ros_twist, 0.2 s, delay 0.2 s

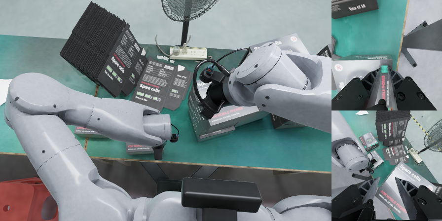R 308 -9 407, 23 30 -93, 86 -52 5, 37. L 227 126 85, 0 -1 -100, -99 -14 1, 14. Camera 70 79 960, 33 3 -94, 8 -100 0

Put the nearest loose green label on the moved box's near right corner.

right_twist: {linear: {x: 0.000, y: 0.000, z: 0.000}, angular: {x: 0.00, y: 0.00, z: 0.00}}
right_gripper: {position: 0.036}
left_twist: {linear: {x: -0.002, y: 0.000, z: -0.002}, angular: {x: 0.00, y: 0.00, z: 0.00}}
left_gripper: {position: 0.012}
